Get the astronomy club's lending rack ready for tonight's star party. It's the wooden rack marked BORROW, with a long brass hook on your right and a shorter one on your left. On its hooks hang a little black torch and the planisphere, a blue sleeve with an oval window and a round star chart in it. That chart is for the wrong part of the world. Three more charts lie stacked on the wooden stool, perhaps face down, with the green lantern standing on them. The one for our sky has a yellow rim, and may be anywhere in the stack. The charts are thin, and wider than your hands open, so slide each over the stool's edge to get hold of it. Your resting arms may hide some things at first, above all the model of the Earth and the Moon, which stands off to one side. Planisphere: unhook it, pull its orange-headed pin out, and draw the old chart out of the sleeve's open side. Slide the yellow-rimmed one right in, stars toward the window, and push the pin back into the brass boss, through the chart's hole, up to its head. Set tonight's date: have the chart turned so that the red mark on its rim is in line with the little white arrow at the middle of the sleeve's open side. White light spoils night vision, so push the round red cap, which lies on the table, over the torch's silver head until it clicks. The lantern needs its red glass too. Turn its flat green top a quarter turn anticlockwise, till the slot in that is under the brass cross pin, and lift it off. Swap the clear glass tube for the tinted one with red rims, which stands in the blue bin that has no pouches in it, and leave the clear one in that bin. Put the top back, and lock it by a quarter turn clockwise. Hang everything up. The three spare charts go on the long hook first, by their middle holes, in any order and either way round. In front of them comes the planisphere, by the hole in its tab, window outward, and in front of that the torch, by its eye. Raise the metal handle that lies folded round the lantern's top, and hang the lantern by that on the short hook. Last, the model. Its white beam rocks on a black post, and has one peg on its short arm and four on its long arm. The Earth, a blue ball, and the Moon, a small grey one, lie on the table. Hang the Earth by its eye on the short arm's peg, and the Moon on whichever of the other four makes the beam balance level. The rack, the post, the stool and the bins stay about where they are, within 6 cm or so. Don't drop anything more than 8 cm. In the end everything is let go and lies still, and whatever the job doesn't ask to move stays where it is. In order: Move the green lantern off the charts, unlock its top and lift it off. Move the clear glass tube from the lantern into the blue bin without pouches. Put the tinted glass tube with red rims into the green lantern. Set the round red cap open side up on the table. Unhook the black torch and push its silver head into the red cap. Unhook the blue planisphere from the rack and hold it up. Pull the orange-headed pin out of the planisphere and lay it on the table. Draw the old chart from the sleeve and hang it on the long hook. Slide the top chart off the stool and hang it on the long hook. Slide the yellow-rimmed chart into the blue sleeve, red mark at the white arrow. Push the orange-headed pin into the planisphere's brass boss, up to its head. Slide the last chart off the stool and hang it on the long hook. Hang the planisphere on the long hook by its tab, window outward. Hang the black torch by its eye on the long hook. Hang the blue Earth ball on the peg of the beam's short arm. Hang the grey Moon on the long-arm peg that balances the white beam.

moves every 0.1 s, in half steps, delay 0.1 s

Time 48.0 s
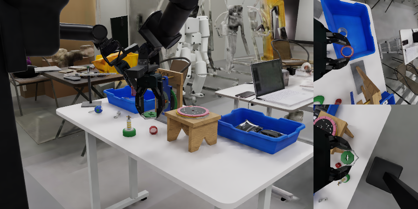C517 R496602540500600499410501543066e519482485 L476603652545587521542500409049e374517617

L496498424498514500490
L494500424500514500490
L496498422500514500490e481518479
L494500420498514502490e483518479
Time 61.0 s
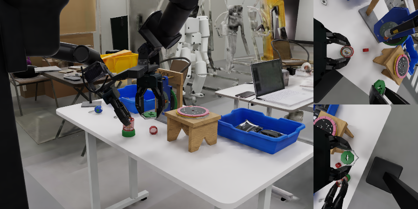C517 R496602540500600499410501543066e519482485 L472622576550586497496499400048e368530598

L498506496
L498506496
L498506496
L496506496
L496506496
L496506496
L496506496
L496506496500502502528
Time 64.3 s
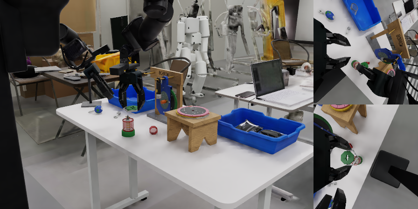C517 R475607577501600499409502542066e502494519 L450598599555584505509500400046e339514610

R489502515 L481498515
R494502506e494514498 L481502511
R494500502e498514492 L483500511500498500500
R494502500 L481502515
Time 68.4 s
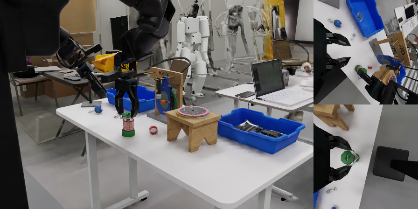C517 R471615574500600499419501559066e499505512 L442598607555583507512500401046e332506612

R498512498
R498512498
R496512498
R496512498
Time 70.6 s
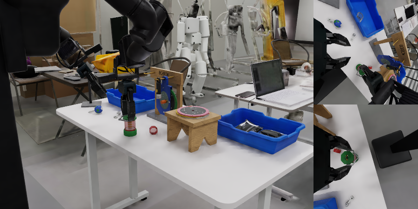C517 R471618576501600499461501592066e495515504 L442598607555583507512500401046e332506612

R490504496500538502490
R490504494500538502490
R490504496498536502490
R490504496498536502490
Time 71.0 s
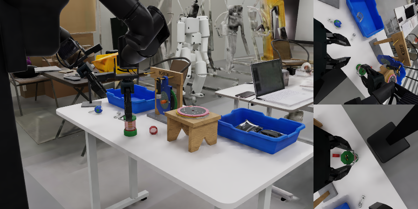C517 R471618576501600500488501599066e492518500 L442598607555583507512500401046e332506612

R488504497500538502490e471526487
R488504495500538502490e471526487
R486504495500538504490
R488504497500536502490
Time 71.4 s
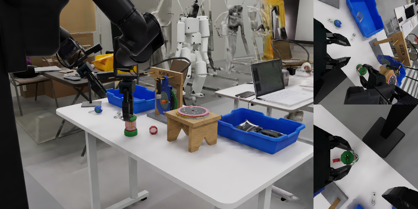C517 R472618576500600500516500599066e488523499 L442598607555583507512500401046e332506612

R488504497498536502490
R488504497498538502490
R488506497500538502490
R488504497500536502490
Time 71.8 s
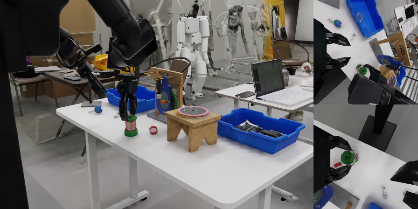C517 R472618576500600500542500591066e483526499 L442598607555583507512500401046e332506612

R490504498500536502490
R490506498500538502490
R490506498500538502490
R488506497498538504490
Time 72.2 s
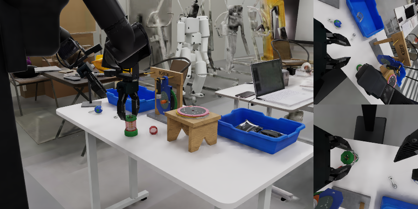C517 R472618577500600500565500576066e477528500 L442598607555583507512500401046e332506612

R488504497498538504490
R488504497500538502490
R488506499500536502490
R488506499500536502490e469504516
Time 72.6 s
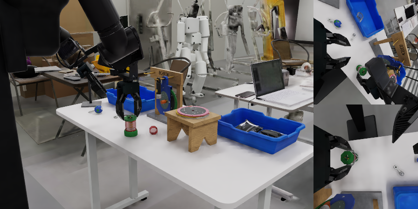C517 R472618577500600500583500555066e471530503 L442598607555583507512500401046e332506612

R488504497500538502490
R488504497500522502490
R486506497498506504490
R490506496
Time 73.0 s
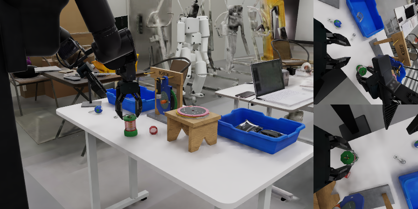C517 R472618577500600501593500537066e466531505 L442598607555583507512500401046e332506612

R490506496
R490506496
R490506496
R490506496
R490506496
R490504496500508502490
R492504496500520502490
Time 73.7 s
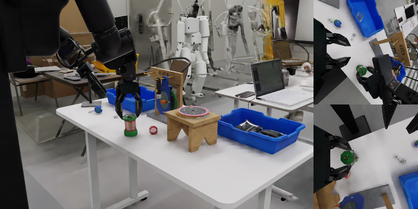C517 R472618577500600501593500536066e466530506 L442598607555583507512500401046e332506612

R490504498500526502490
R490504499498526502490
R490502498498512502490
R492500498
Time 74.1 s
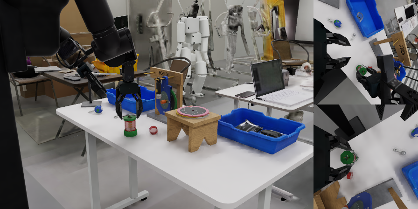C517 R472618577500600501598500521066e466530508 L442598607555583507512500401046e332506612

R492502498
R492502500
R492500500
R492500500
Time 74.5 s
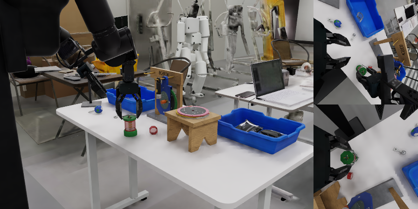C517 R472618577500600501598500520066e466530508 L442598607555583507512500401046e332506612

R492502500
R492502500
R492500500
R492500500
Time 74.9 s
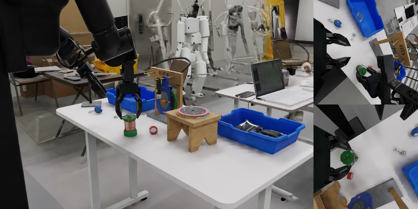C517 R472618577500600501598500520066e466530508 L442598607555583507512500401046e332506612

R494500500
R494500500
R494502500
R494502500
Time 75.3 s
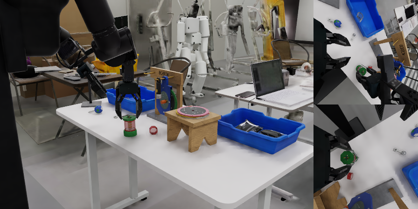C517 R472618577500600501598500520066e466530508 L442598607555583507512500401046e332506612

R494500500
R494500500
R494502500
R494502500
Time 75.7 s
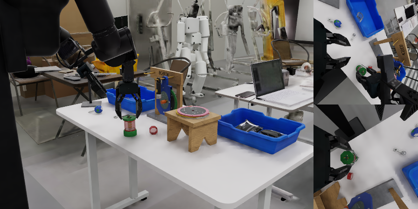C517 R472618577500600501598500520066e466530508 L442598607555583507512500401046e332506612

R494500500
R494500500
R496502500
R496502500
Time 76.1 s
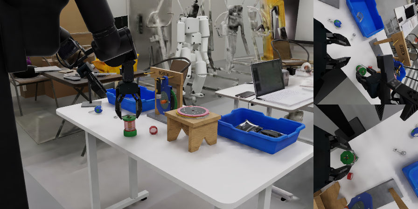C517 R472618577500600501598500520066e466530508 L442598607555583507512500401046e332506612

R494500500
R494500500
R496502500
R496502500
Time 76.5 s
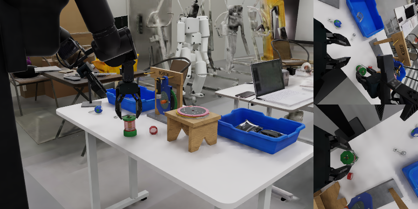C517 R472618577500600501598500520066e466530508 L442598607555583507512500401046e332506612

R494500500
R494500500
R496502500
R496502500
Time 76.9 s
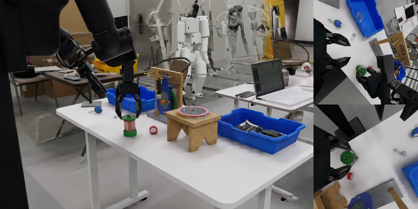C517 R472618577500600501598500520066e466530508 L442598607555583507512500401046e332506612

R494500500
R494500500
R496502500
R496502500
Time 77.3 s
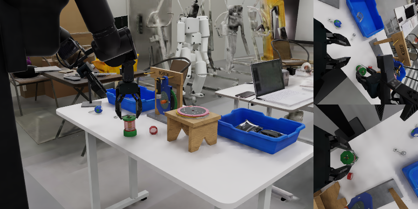C517 R472618577500600501598500520066e466530508 L442598607555583507512500401046e332506612

R494500500
R494500500
R496502500
R496500500
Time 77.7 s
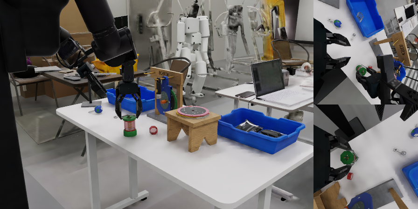C517 R472618577500600501598500520066e466530508 L442598607555583507512500401046e332506612

R494500500
R496502500
R496500500
R496500500
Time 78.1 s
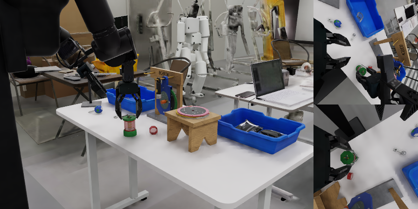C517 R472618577500600501598500520066e466530508 L442598607555583507512500401046e332506612

R496502500
R496500500
R496500500
R496500500
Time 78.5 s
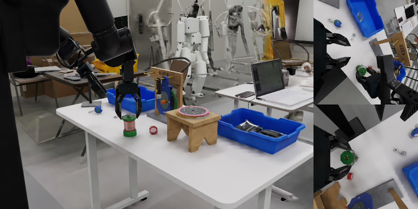C517 R472618577499600501598500520066e466530508 L442598607555583507512500401046e332506612

R496500502
R496500502
R496474502502500500490
R498446502
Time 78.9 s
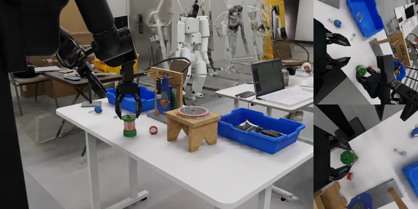C517 R472617577500600501598500521066e465530507 L442598607555583507512500401046e332506612

R495446516514508499490
R502456530524516495490
R504464534530522494490
R506470536532522494490
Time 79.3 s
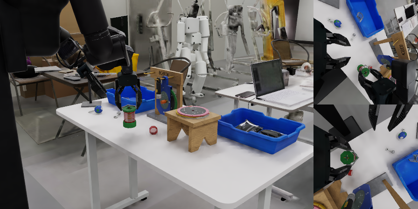C517 R472608581502599514599496515066e459533502 L442598607555583507512500401046e332506612

R504472534532522494490
R510470535534520494490
R510472533536520494490
R511474529534520494490
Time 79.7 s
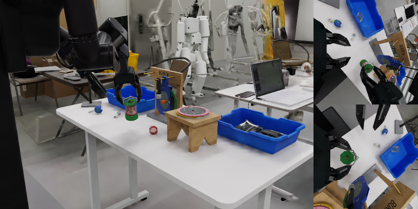C517 R474602589511592536599488500066e452536493 L442598607555583507512500401046e332506612

R511474527532520494490
R513474529534520494490
R515474529534520494490
R515478525532520494490
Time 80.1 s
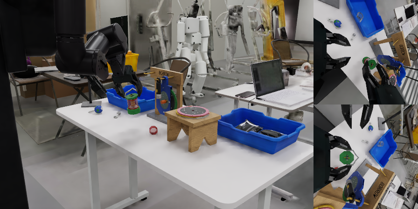C517 R475596596521580556598486483066e443538484 L442598607555583507512500401046e332506612

R515476525532520494490
R515478525532520494490
R513480525532520494490
R513480527532520494490e495498482
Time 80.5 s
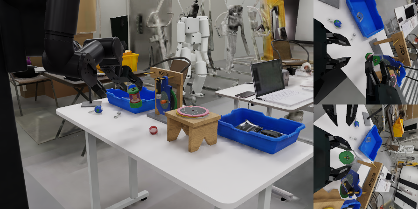C517 R477590603534562571593488466066e436537477 L442598607555583507512500401046e332506612

R513480527530518492490e504500490
R513478529531518490490
R510476533532518492490
R508476534532516494490e527504525
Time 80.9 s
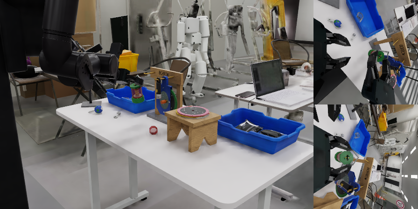C517 R480586609547543577587493451065e436537476 L442598607555583507512500401046e332506612

R510476535530514492490e540506532
R512474533529514489490
R507484522514506493490
R501492514
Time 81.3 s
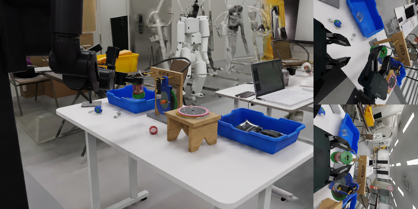C517 R481582614557525578581501441065e440538482 L442598607555583507512500401046e332506612

R504490506
R502492504
R502492504
R502492504
R502494502
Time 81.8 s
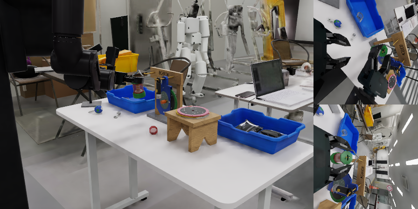C517 R481582615557524578581501441065e441538483 L442598607555583507512500401046e332506612

R502496502
hold
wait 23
R513502513
R529502525
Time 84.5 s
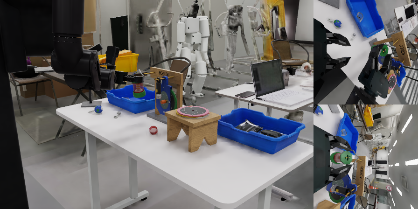C517 R482581616557524579581500441066e442538484 L442598607555583507512500401046e332506612

R536500532502502500490e546498536
R532496532e548496534
R521496523
R517496517
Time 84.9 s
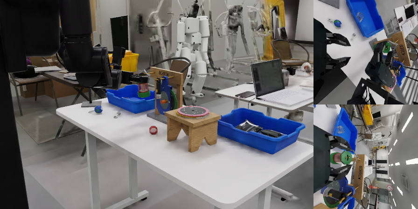C517 R488582621558524578580501440066e449537489 L442598607555583507512500401046e332506612

R515502515
R515500515e539494520
R514498509e543494514
R508500508
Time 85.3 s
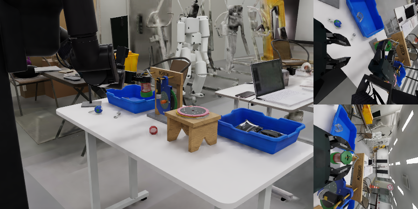C517 R491582623558524578580502440066e453537492 L442598607555583507512500401046e332506612

R504510504
R500512502
R496508500e524494509
R494510498e526494509
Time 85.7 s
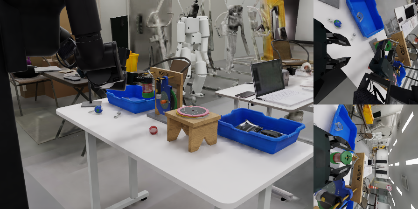C517 R492584623558524578580501440066e456536494 L442598607555583507512500401046e332506612

R498508500
R498504500500500498518
R500502500500500500518
R498500500500500500516
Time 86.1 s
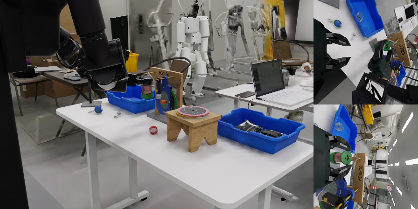C517 R492585623558523578580500440071e458535495 L442598607555583507512500401046e332506612

R498502500500500502507
R498504498
R498504498
hold
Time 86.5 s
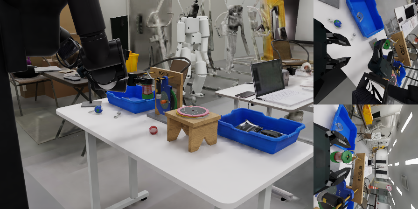C517 R492584624558523578580501440083e458535495 L442598607555583507512500401046e332506612

hold
hold
hold
hold
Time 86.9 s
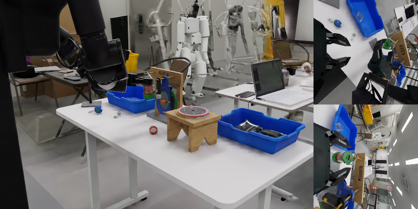C517 R491585623558523578580501440083e458535495 L442598607555583507512500401046e332506612

hold
hold
hold
hold
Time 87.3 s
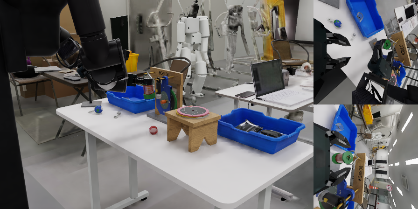C517 R491585623558523578580501440083e458536495 L442598607555583507512500401046e332506612

hold
hold
hold
hold
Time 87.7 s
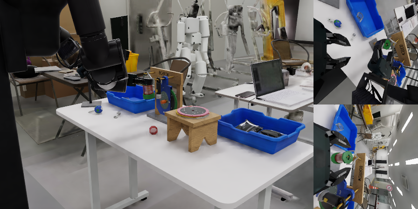C517 R491585623558523578580501440083e458536494 L442598607555583507512500401046e332506612

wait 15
R485494479
R470488458
R461488444
R461488438
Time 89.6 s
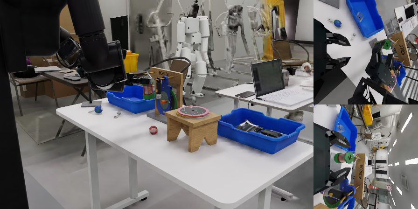C517 R488583618558523578580501440083e459536488 L442598607555583507512500401046e332507612

R477496433498492508500e536496422 L523512485500500498500
R492504429497484514500e552488413 L547524472
R506500450498488508500 L541520472498500496500
R508504454498490510460 L545518476500502494500
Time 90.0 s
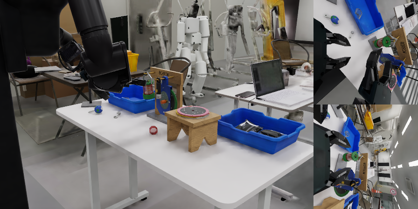C517 R484582606551527582584506446083e465535474 L447601603556583507512500401046e336512609

R510504450497486514460 L552526471
R521506437495486514466 L562528457498502496500
R516502459498492508485 L543516476
R514502461498490508495 L541518476498502496500
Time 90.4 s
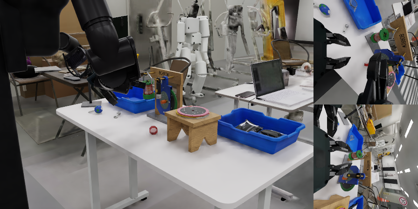C517 R485584597540534585588513454044e472531462 L456605598558581506511500401046e343520605

R512504451497486514500 L551524473500502494500
R523504437495486514500 L562530459500504494500
R516502459498492508500 L539520472
R516502461498490506500 L541518474
